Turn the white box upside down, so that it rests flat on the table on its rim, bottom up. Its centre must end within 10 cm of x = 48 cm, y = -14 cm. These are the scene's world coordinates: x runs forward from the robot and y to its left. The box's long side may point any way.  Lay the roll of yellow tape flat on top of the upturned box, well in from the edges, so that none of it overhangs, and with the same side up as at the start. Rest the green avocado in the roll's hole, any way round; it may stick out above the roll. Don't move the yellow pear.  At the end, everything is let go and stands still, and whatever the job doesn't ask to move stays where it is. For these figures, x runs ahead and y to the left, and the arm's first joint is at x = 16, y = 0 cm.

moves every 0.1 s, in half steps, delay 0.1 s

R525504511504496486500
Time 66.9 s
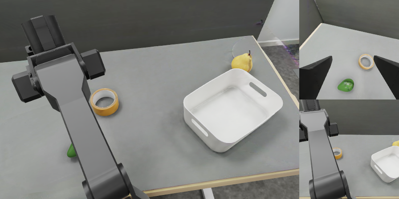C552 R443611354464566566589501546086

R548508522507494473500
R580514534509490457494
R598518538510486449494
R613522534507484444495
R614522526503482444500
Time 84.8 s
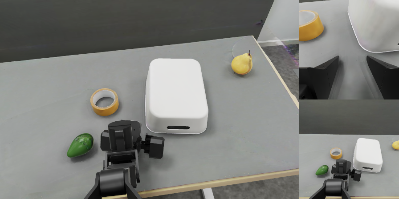C552 R488675348514559579599498484057

R500476498
R500452498
R498422502498500502500
R498404504
R490394515493500505500
R483398522489500507500
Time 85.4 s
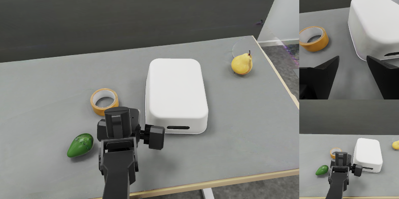C552 R488659349514561578599498484057

R460440549476500511495
R441486571464500516495
R428516580458502515500
R426522576460504513500
R419528567461504509494
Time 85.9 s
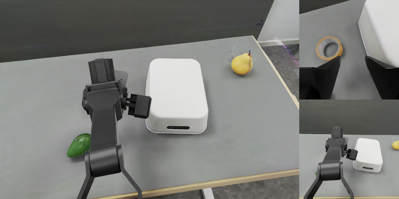C552 R475651363507580560598504482051

R418530562461506505494
R415532556464508502495
R413534552466508500500
R429530540472506499500
R442522531480504500500
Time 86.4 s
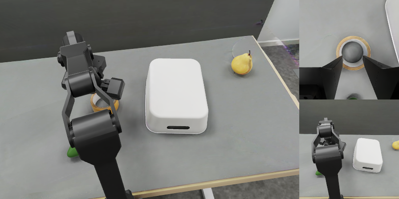C552 R457659376508594533597500476041

R472512517490502499500
R491502507
hold
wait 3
R495512509
R490528519
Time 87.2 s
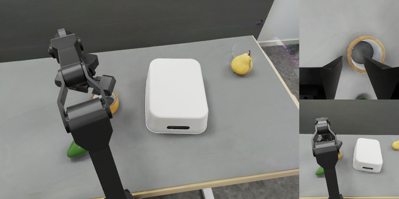C552 R449662380509597524597497474041

R492548517
R495560511
R500556504
R500544500
R500522500
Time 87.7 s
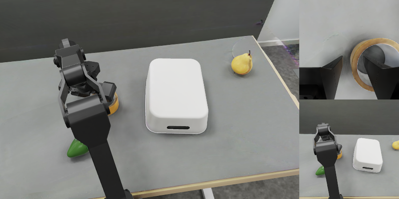C552 R448673383509597524597497474041

R500508500
hold
hold
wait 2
R498500500500500500460
R500500500500502500460
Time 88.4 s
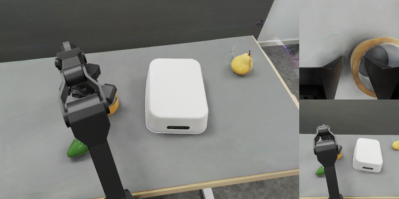C552 R448676383509597524597497474034

R500500500500502500474
R502502500500500500491
R500500500500500500492
R500500498498500500492
R502476500
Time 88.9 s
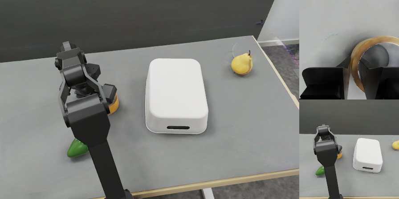C552 R448676383509597524596497474010

R504452500
R529428510
R552416517500498502492
R570414519
R572414517500496500492
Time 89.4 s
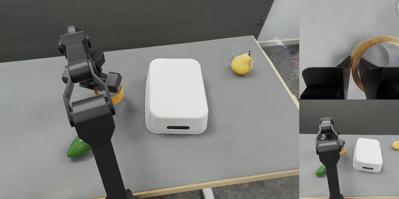C552 R455662385509597522596497474010

R579424514
R585432512500496502492
R598452508
R606472507500496500492
R611486500
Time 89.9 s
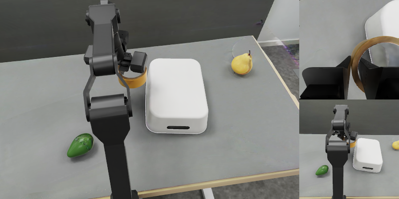C552 R477646389507597522597499477010

R609490495500496500492
R608496489502494500492
R608496487
R578512487
R552522490
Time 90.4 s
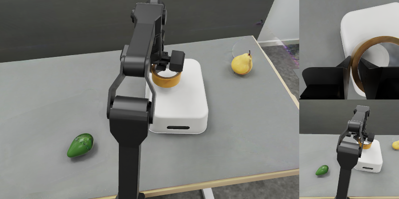C552 R504645386506597523598499480010

R519518494
R506506499
hold
hold
hold
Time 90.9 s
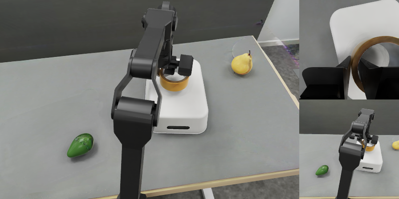C552 R508647386505597523598499480010

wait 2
R505510507
R510522515
R508528513
R503526506
R500514502500498500526
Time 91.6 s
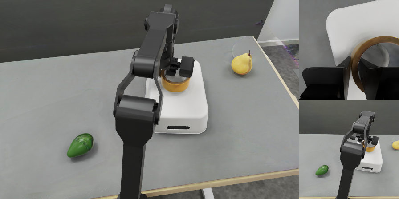C552 R509651387505597523598499479010

R500506500500498500526
R500500500500498500522
hold
hold
hold
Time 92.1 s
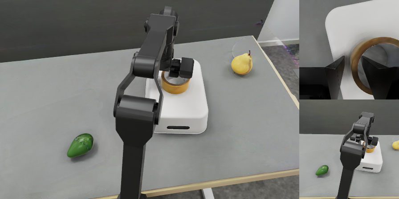C552 R509652388505597523598499481033

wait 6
R498472500
R498444500
R482410496502504500500
R465398490502508500500
R434422482502512502509
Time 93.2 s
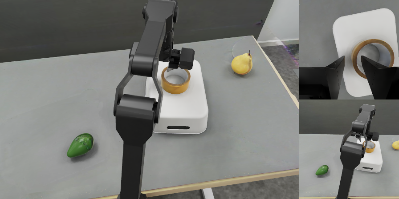C552 R508643388505597524598500481033

R411456473500516502509
R396496461494520503511
R391514452494522501505
R394528443494522501511
R398530441494520499507
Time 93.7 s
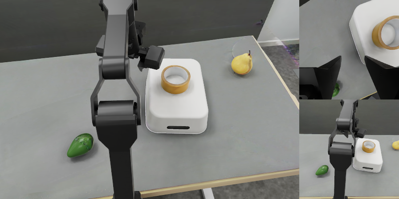C552 R483633379508598520594499465049

R407530436496520498511
R408532428498522498506
R415536423500520496511
R419538420501520494507
R428540415503520494512
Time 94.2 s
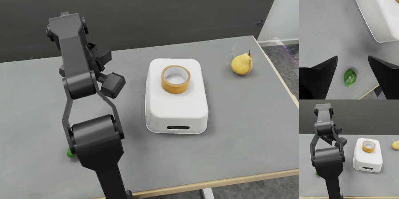C552 R460641361515597517586495450066

R432544411507518495507
R441548406509518495512
R449550405511516495507
R464544419510514497509
R474538434510510497500
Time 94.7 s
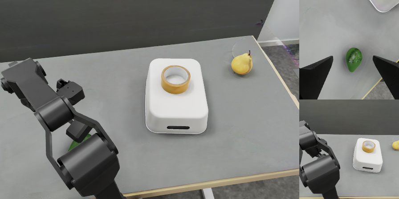C552 R445652339524595521578494437083

R488520466506506499500
R497506490
hold
hold
hold
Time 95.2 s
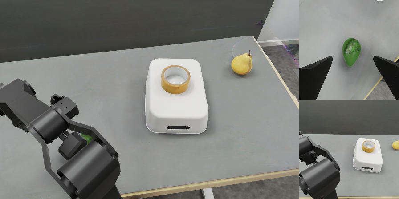C552 R443655333526594524575496434086

hold
R500520502500504500500
R503542504500510500500
R505564507500516500500
R507574509500518500500
R507562507498512498500
R507548505
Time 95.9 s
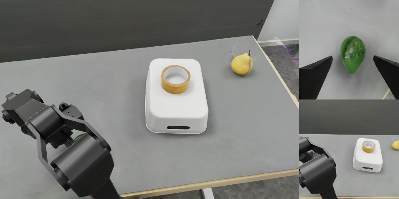C552 R444667334528594522568496427086

R501524504
R502510500
hold
hold
hold
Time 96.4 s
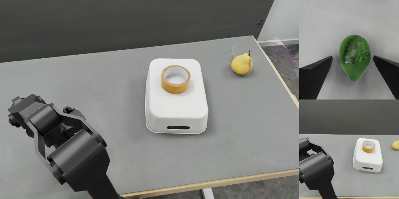C552 R444672335528594521567496426086

R502500500502500500460
R500500498500500500460
R500500498500500500464
R500500500500500500484
R500500502500500502487
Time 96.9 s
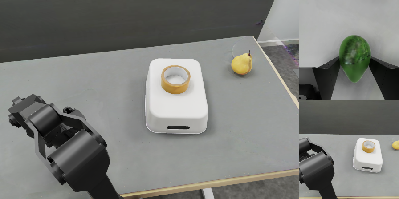C552 R444672334529594521567496426050

R502500500500500500487
R500502498500500500487
R501474504500504502490
R505446511500508504490
R521432543500534516490
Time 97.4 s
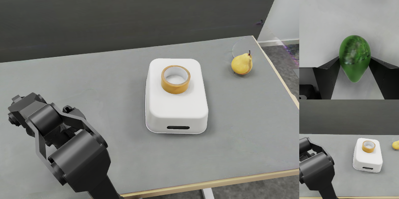C552 R444669335528594520567496425050

R538434571497558524490
R552436587498570530490
R556440585500568532490
R567446581500568530490
R571446579502566531490
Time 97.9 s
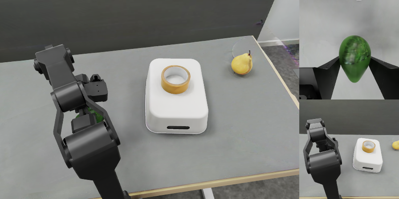C552 R455653353515599509522505403050

R580450574505564529490
R582452573507562529490
R588456567507560527490
R593456560507556527490
R600460555509556527490
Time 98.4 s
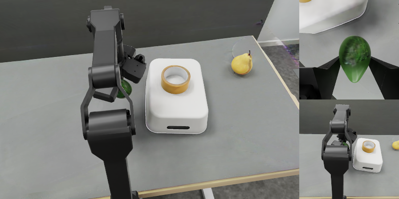C552 R476642371496599510466509407050

R603462551509554527490
R605466545509552527490
R608466539511552526490
R613472532511550524490
R614478526511548524490
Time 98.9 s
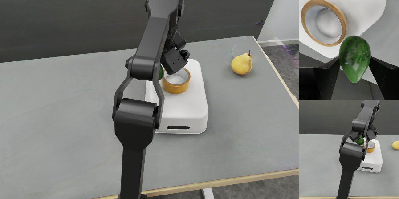C552 R499634382483596522429503430049

R589498517510536517490
R563514510508524513490
R523516507503510506490
R508504503
hold
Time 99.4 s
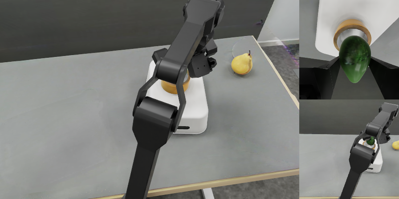C552 R519634386479592534412497453049

hold
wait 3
R498516504
R497530506
R497536506
R497530506
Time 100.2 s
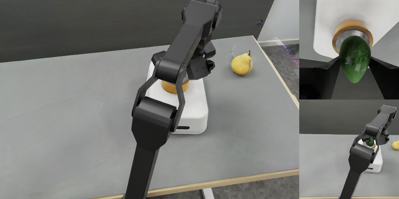C552 R518638386479592534412497453049

R500526502
R500524500
R500514500500500500528
R500504500500500500528
R500498500500500500521
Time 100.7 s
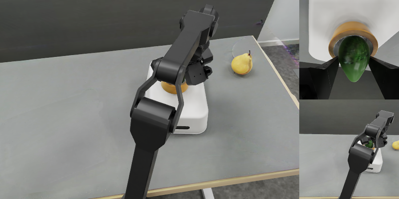C552 R518643387479592534412497453066

hold
hold
hold
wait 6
R502474496
R505444491
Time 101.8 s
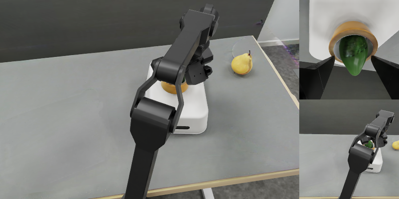C552 R518642387479592534412497453075

R527422495509484479500
R542420499513466457500
R564442506514450435500
R574466505511444425500
R582500502495440423506
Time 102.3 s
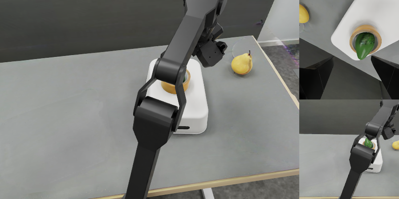C552 R527626387497592538430526433075

R586518503483438425506
R587552499468440434506
R585582494455442440500
R582596490448442447505
R582594490446442451500
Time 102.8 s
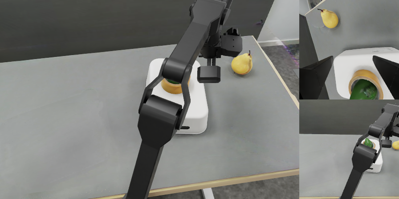C552 R546635387527592529489533406082

R566592490454454468500
R548592490460466483500
R523582495475482503500
R508574497488494517500
R502540500497500512500
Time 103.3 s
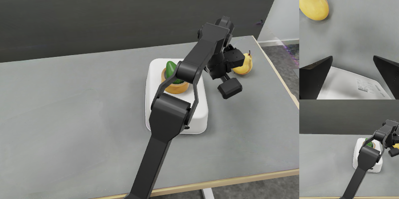C552 R560660383538592508530496405085

R500510500
hold
hold
hold
hold
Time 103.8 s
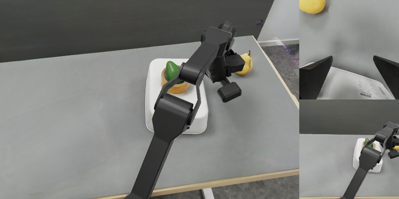C552 R560663383534594507530497405085

R487498494
R471500490
R459500487
R455500486
R454500484
R450500484
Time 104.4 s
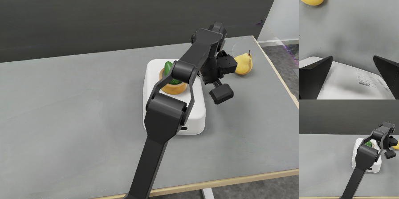C552 R552663381535593508530497405085

R446502483
R446500483
R446500483
R448500483
R448500483
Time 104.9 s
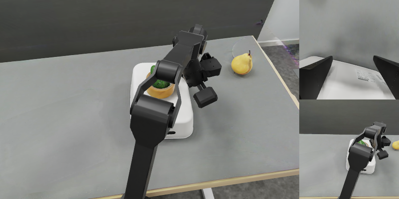C552 R539661377535593508530497405085

R448500483
R448500483
R448502481
R448500481
R448502483
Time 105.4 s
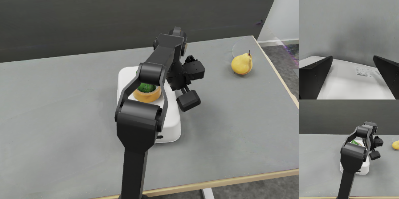C552 R527661373536593508530497405085

R448502483
R448502481
R452500482
R456502484
R462502485
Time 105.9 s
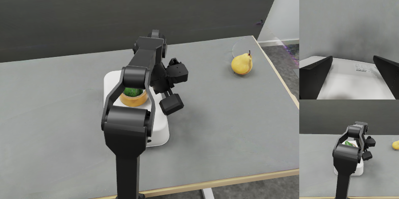C552 R515660370536593508530497405085

R465504486
R479502491
R493502495
R498504498
hold
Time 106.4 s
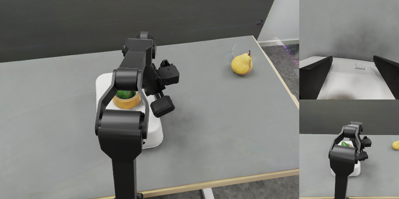C552 R509659368536593508530497405085

R498504498
hold
R508480501
R514458502
R512426503
R506408503
R498414502
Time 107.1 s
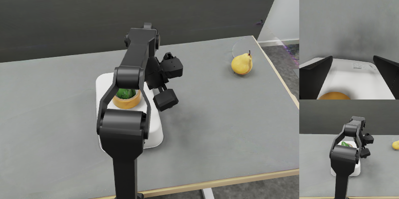C552 R511653368536593507530496405085

R492430499
R494464499
R498486502
hold
hold
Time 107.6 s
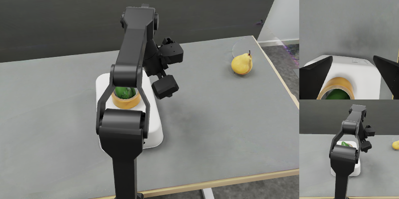C552 R510639368536593507530495405085

hold
hold
hold
hold
hold
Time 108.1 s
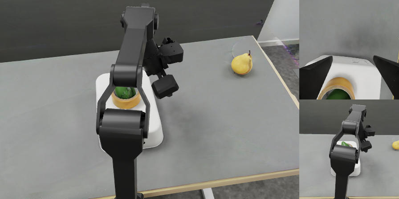C552 R510639368536593507530496405085

hold
hold
hold
hold
hold
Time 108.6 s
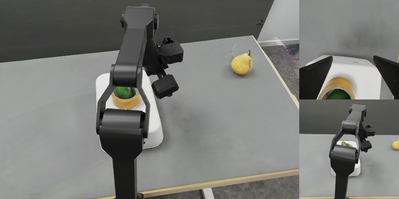C552 R510639368536593507530496405085

hold
hold
